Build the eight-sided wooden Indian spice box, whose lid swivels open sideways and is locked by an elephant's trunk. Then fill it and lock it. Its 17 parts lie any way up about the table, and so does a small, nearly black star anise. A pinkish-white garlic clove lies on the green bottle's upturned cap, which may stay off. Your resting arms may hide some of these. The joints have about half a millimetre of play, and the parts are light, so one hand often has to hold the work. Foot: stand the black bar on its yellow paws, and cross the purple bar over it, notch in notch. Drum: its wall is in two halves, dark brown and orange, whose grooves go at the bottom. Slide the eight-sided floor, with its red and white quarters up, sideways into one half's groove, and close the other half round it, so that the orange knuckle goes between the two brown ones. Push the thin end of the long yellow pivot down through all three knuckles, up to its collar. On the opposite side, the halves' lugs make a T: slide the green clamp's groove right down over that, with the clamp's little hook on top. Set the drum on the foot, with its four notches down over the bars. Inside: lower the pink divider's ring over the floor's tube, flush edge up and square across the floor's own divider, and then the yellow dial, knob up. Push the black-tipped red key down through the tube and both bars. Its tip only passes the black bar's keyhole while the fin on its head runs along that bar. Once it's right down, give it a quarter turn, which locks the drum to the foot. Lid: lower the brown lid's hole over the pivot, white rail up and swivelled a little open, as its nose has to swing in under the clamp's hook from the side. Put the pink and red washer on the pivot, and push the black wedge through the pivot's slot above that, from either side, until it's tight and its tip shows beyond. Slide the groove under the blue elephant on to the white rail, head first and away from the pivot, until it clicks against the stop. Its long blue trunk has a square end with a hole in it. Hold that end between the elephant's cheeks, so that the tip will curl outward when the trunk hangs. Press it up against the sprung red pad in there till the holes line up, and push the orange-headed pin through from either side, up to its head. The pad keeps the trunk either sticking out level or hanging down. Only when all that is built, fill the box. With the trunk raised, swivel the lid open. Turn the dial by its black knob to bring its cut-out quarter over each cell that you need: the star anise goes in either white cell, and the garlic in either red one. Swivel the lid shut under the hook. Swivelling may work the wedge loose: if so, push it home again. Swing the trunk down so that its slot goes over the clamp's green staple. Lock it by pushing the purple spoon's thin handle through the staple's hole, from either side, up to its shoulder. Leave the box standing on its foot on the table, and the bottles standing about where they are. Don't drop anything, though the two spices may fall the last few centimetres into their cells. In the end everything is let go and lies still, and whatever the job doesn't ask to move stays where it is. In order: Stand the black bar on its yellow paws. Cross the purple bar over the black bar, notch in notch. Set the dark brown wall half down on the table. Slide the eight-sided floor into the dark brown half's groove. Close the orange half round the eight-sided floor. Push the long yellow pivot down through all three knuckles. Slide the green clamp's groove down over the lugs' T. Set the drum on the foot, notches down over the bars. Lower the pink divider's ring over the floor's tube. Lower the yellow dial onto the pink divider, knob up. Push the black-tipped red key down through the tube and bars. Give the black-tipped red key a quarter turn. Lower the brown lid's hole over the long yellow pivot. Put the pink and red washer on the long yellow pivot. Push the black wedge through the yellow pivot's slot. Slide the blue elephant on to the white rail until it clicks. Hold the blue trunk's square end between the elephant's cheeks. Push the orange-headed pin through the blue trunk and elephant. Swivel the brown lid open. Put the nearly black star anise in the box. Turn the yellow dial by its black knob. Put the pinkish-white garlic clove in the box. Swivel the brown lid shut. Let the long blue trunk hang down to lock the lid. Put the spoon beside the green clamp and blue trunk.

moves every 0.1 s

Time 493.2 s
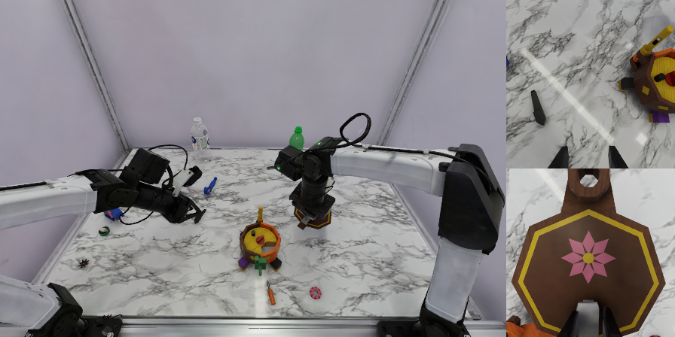C540 R541638364511597522580504440015 L463633362557573538569483430034

R473473486498479497490 L544504485503520485500
R471473484498477497490 L546502482504521484500
R476478487499481497490 L538501483504519486500
R472478484500479498490 L526500486503514490500
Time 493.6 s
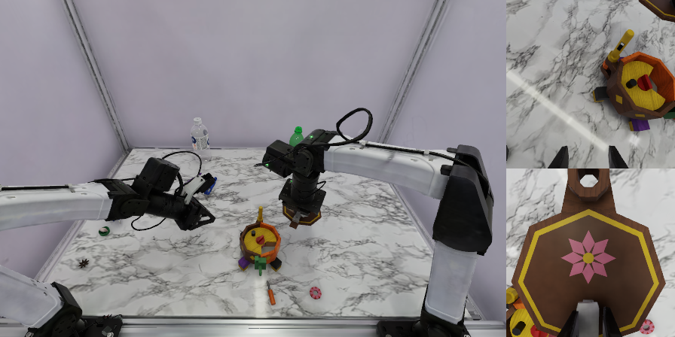C540 R533632361508597523590503457015 L473636359569566530557477421034

R471479483500478498490 L516495491502509493500
R465481479500474498490 L511495492502507495500
R460482477501472498490 L508498491501506496500
R461488475501472498490 L507499491501505497500
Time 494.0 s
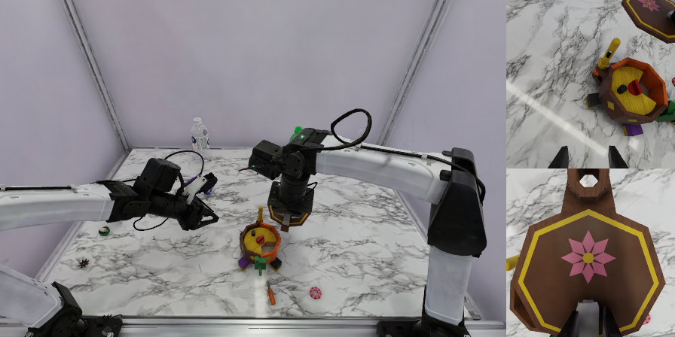C540 R523628355503597525598502479015 L475634358572563529553477418034

R465491477501475498490 L505500493500504498500
R473493482501480499490 L503500495
R477493485501483500490 L502499497
R479492487501485500490 L501500498
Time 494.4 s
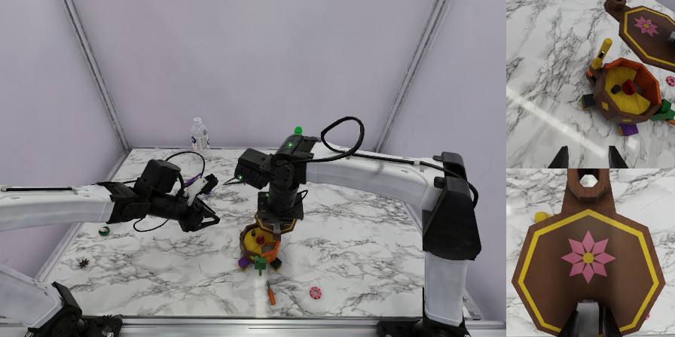C540 R517628350500597525600500499015 L476634357574561527550476417034

R479492489502487501490
R479492490502488501490
R482493491502490502490
R485495494502493502490
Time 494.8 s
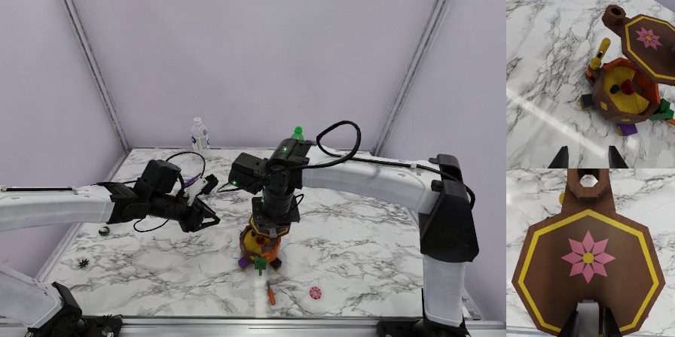C540 R513629347499597524600499510015 L476634357574561527550476417034

R487497495502495502490
R487500496501496502490
R488502496501497502490
R489502496501497502490
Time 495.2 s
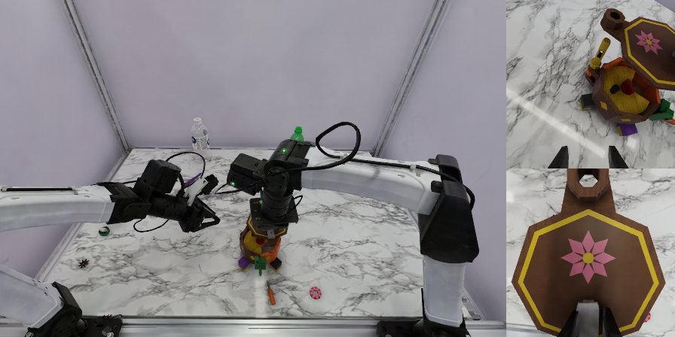C540 R512629347497597525599500512015 L476634357574561527550476417034

R491501496
R493501496
R494501496
R494500496
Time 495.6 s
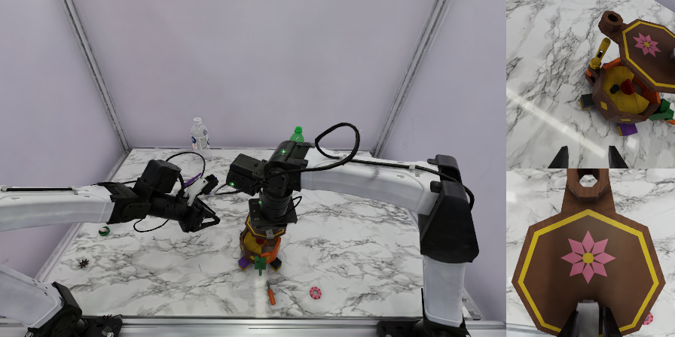C540 R511629347496597525599500513015 L476634357574561527550476417034

R495500496
R495500496
R496500498
R498500500
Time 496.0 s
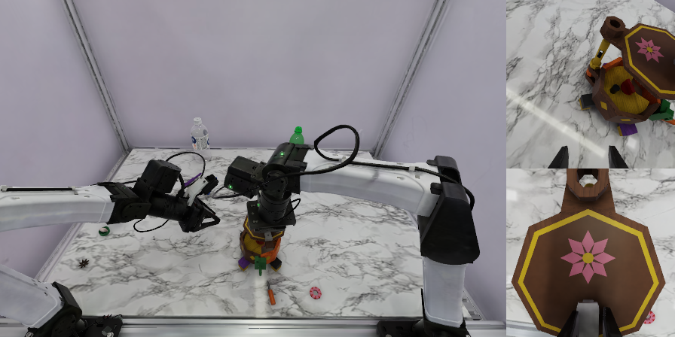C540 R510629345496597525599501515015 L476634357574561527550476417034

hold
R499498502
R499498501
R499498501
R500498501
R499497501
R499497501
R499497501
R500497501
R499499501
R499501501
R499503501
R499504501501501500490
R500506501
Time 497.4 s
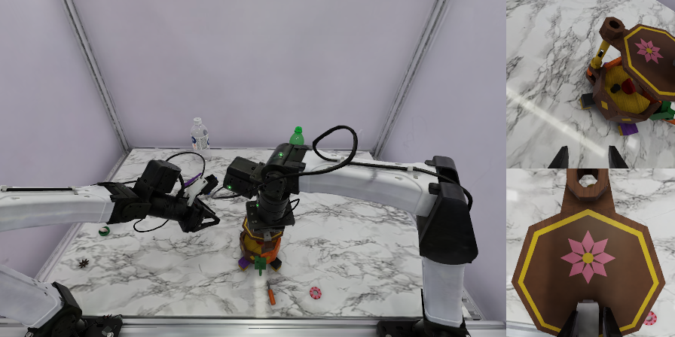C540 R510630346495597525599501515015 L476635357574562527550476417034

R501507500
R502509500
R503511499
R504513499
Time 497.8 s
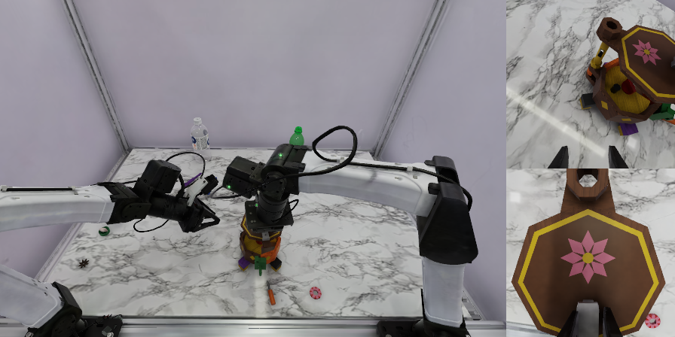C540 R509630346494596526599502515015 L476635357574562527550476417034

R505513498
R505511498
R505510498
R505508498
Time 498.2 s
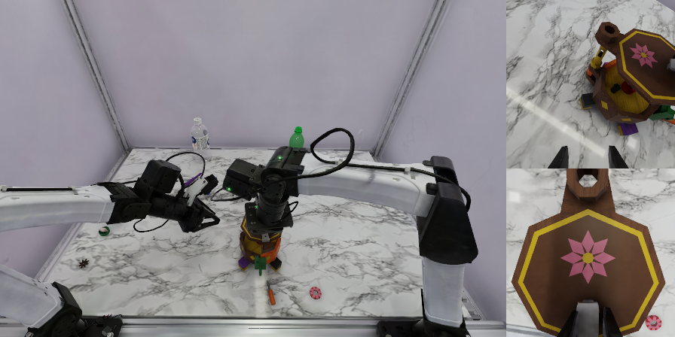C540 R509631346494596526599502515015 L476635357574562527550476417034

R505508498
R505507498
R505507498
R505506498
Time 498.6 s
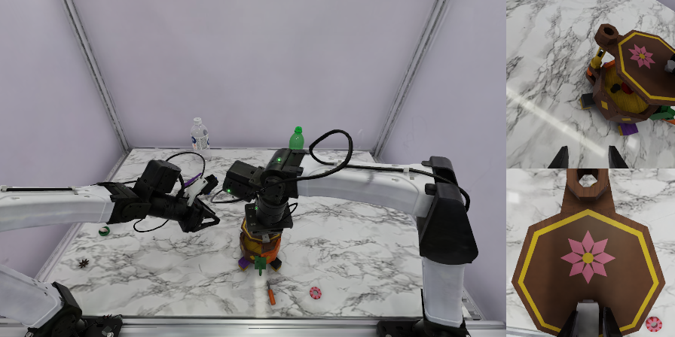C540 R509632346495596527599501514015 L476635357574562527550476417034

R504504498
R504503497
R504502497
R503502497
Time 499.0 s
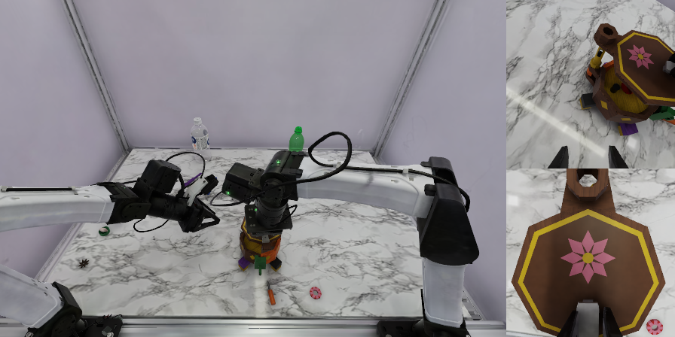C540 R509633346495596528599501514015 L476635357574562527550476417034

R502502497
R502502496
R502502497
R502502497
R502501498
R502501498
R502501498
R502501498
R502501498
R502501498
R502501498
R502501498
R502501498
R502501498
R501499499
R500497500500500500490
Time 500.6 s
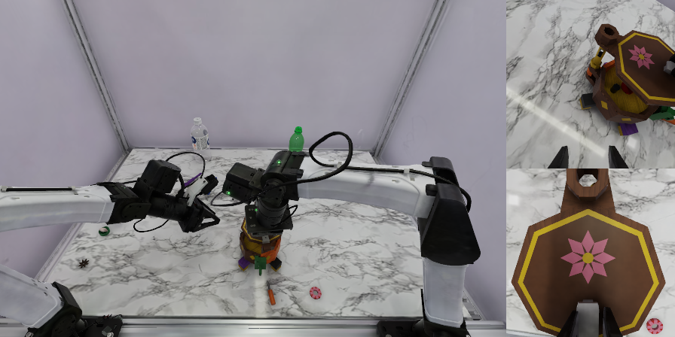C540 R509633346495596528599501514016 L476635357574562527550476417034

R499495501
R498493501
R500491502
R501490503
R500488504500501501490
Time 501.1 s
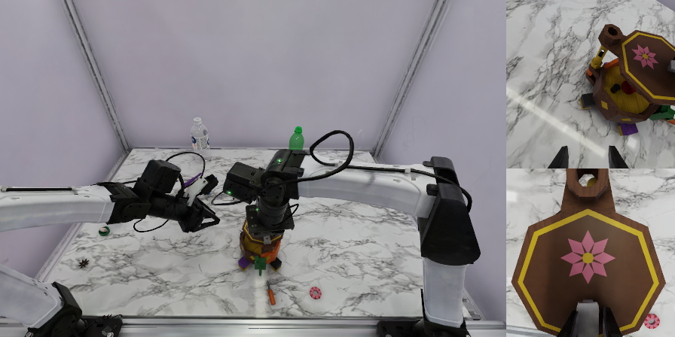C540 R510632345496597526599500514016 L476635357574562527550476417034

R501487504
R500488504
R498489506
R497489506503501501490
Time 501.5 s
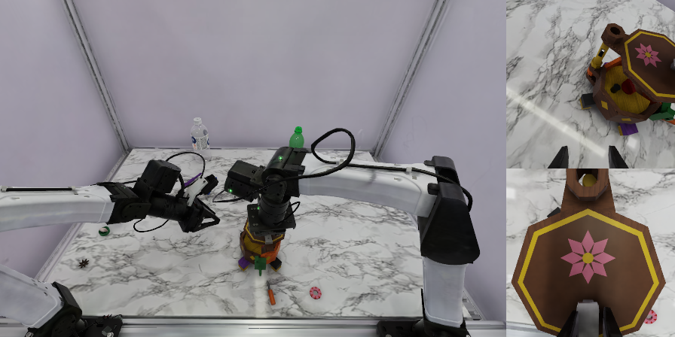C540 R511632344496597524599500514016 L476635357574562527550476417034

R497489506503501501490
R497490506503501502490
R494491508504501502490
R493492509504501503490
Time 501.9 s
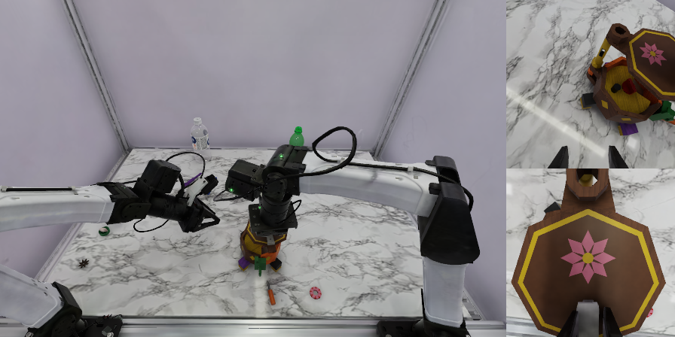C540 R512631343498598521599499514016 L476635357574562527550476417034

R493492509504501503490
R492494510505501504490
R493496509505500503490
R494497507504500502490
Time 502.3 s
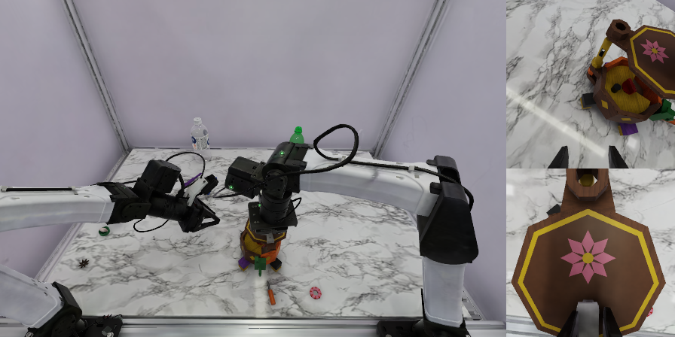C540 R511630344497598522599500514016 L476635357574562527550476417034

R495498506504500502490
R496498506503500501490
R498499505
R499499503
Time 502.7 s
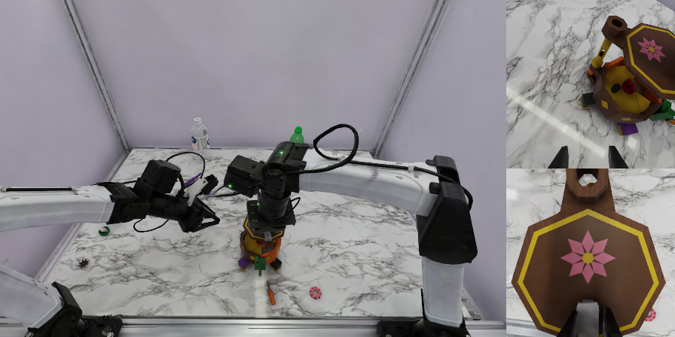C540 R510629345496597524599501514016 L476635357574562527550476417034

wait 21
R500501499
R500502498501501500490
R500503497
R501504497
R501504497
R501504497
R501504497
R501504497
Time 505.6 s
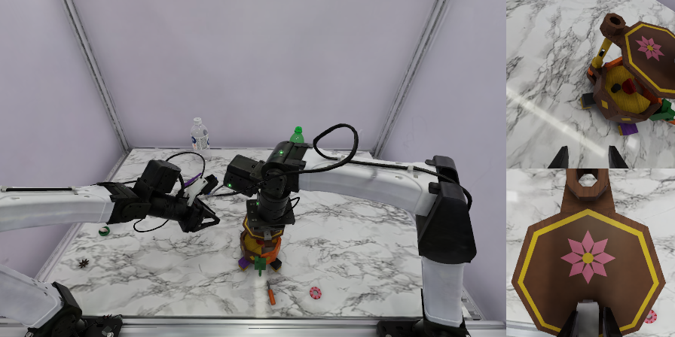C540 R510629346496597525599501513016 L476635357574562527550476417034

R502504498
R502502498
hold
R500498499
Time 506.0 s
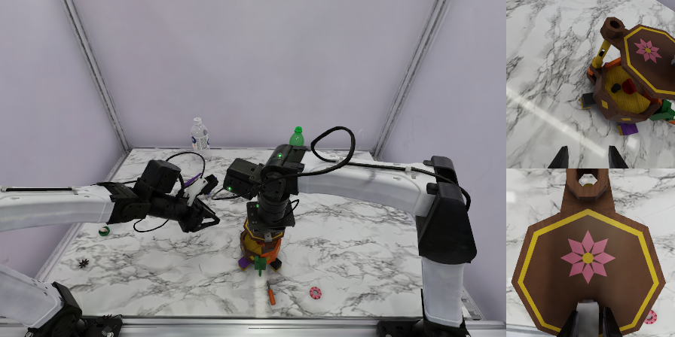C540 R510630345497597525599500512016 L476635357574562527550476417034

R500498500
R501498500
R501498500
R501498500
R500497500
R500497500
R500497500
R500498500
R499499500
R499500499
R499502499
R499504499
R499505499
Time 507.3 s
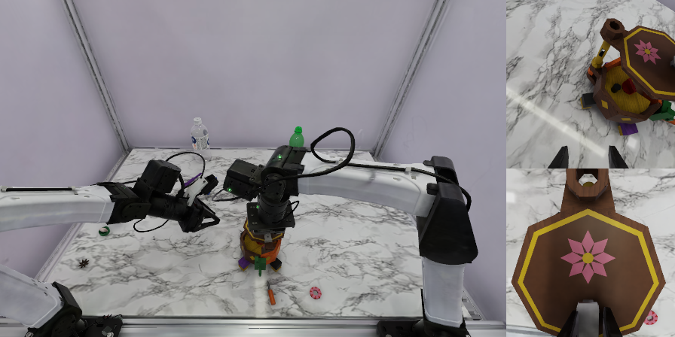C540 R510631345497597525599500512016 L476635357574562527550476417034

R499505499
R499505499
R499505499
R499505499
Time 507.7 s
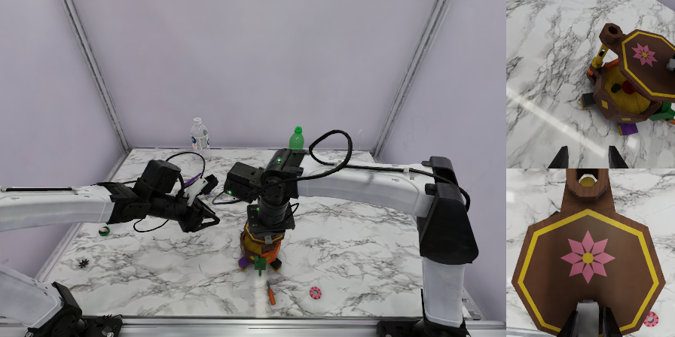C540 R511633345497597525599500512016 L476635357574562527550476417034

R499503500
R499502500
R499500500
hold
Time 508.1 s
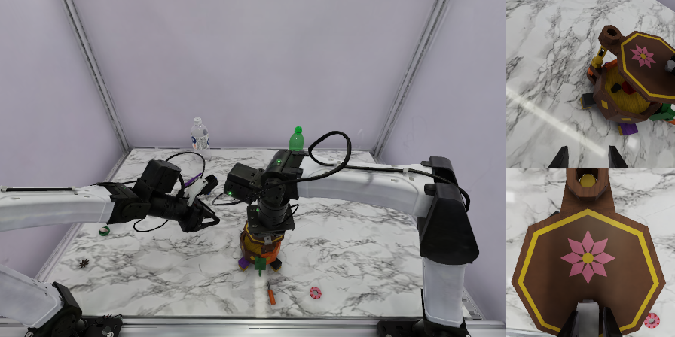C540 R510633345497597525599500512016 L476635357574562527550476417034

hold
R499504499
R499508500
R499512500
R498513500
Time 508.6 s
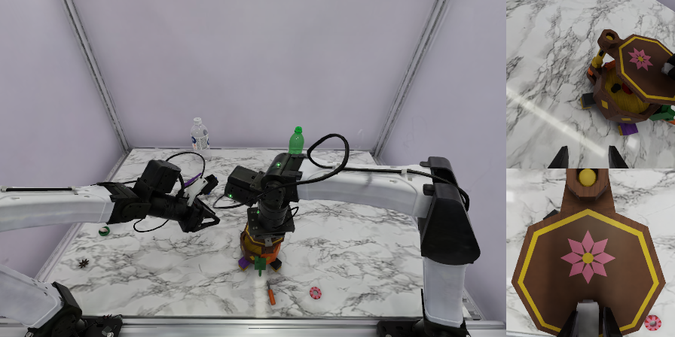C540 R511635345497597525599500512016 L476635357574562527550476417034

R497513500
R497513500
R497514500
R498514500
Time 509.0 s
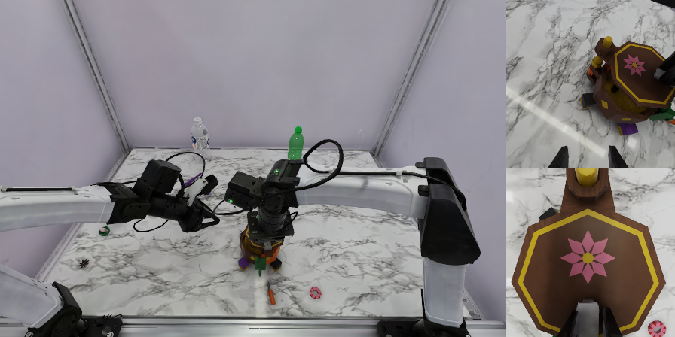C540 R511639345497597525599500512016 L476635357574562527550476417034

R497510500
R497509501
R497509500
R498511500
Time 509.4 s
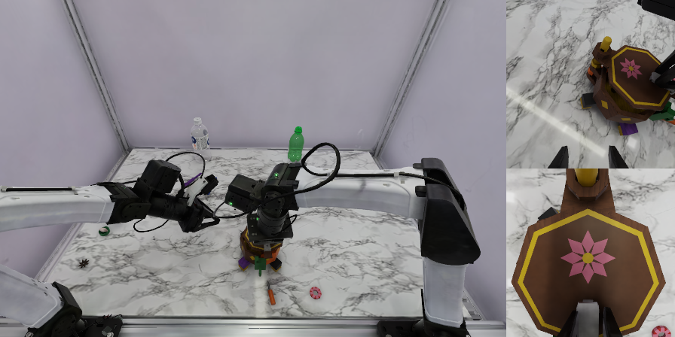C540 R510641345496597526599501512016 L476635357574562527550476417034

R499511500
R499509500
R499509500
R499509500
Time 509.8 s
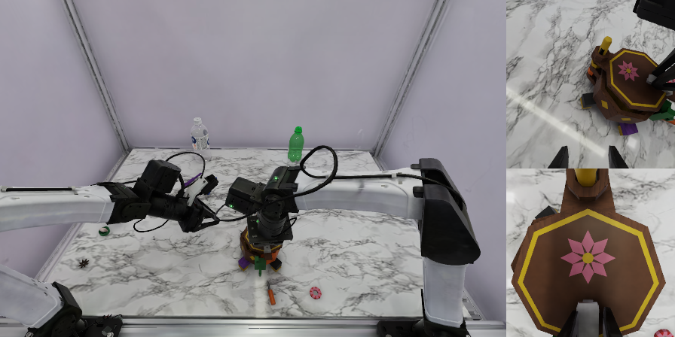C540 R510643345496597526599501512016 L476635357574562527550476417034

R499507500
R499506500
R499505500
R499505500
R499505500
R499505500
R499505500
R499505500
R499505500
R499505500
R499505500
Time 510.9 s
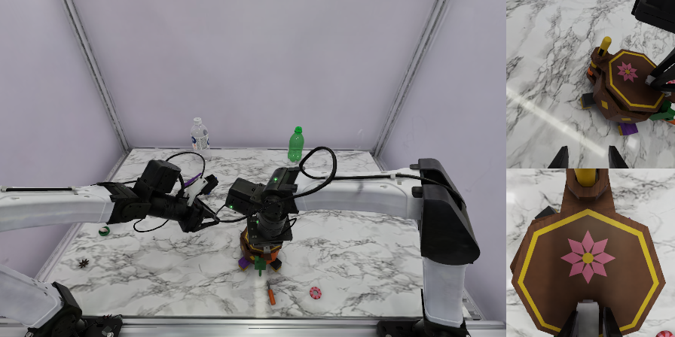C540 R510643345496597526599501512016 L476635357574562527550476417034

R500504500
R500502500
hold
hold
hold
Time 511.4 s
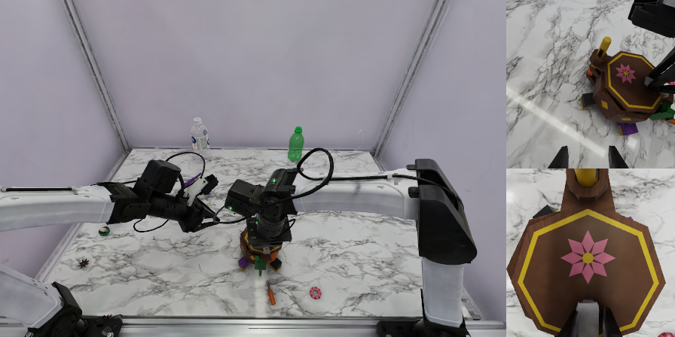C540 R510644345496597526599501512016 L476635357574562527550476417034

R500500500500500500514
R500500500500500500505
hold
R501500499500500500495
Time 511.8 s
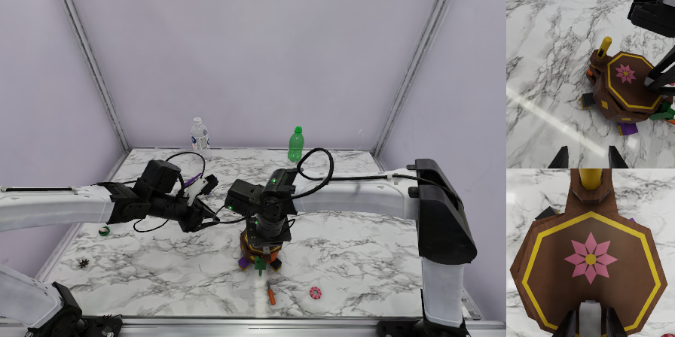C540 R509644346496596526599501512020 L476635357574562527550476417034

R502500499
R502500499
R502500499
hold
R500500500
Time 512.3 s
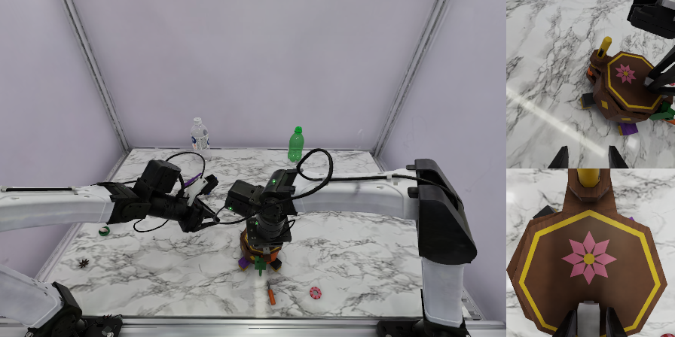C540 R510645345496597526599501512020 L476635357574562527550476417034

R497500500500503500500
R495500500500507500500
R492499500500510500500
R489498501500512501500
R488496502500513501500
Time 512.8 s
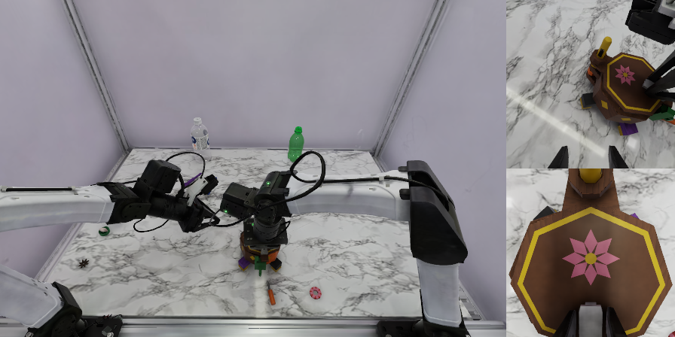C540 R508645345498597526600501505020 L476635357574562527550476417034

R489496502500513501500
R492496502500510501500
R495496501500507501500
R497496501500504501500
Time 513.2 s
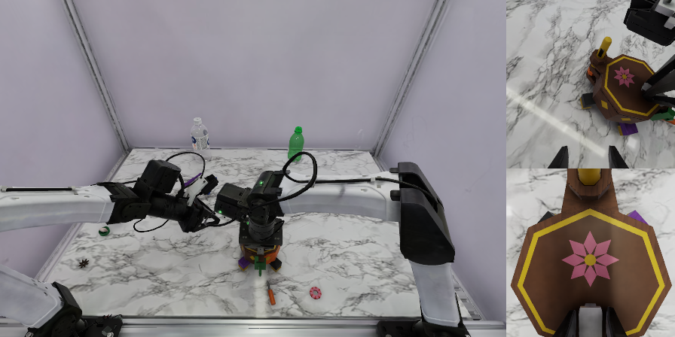C540 R506645345500596526600501497020 L476635357574562527550476417034

R497496501
R497496501
R497496501
R497496501
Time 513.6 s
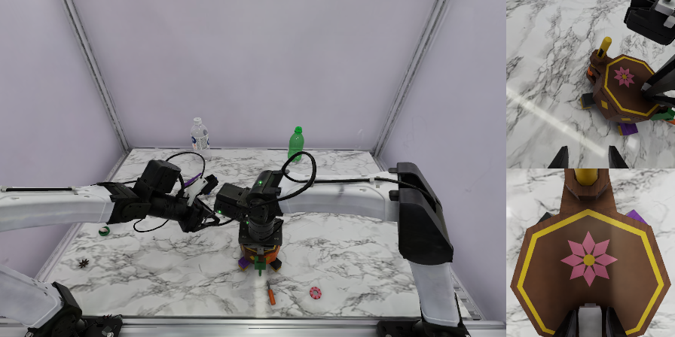C540 R506645345501597526600501496020 L476635357574562527550476417034

R497496501
R498497501
R498498501
R498499501
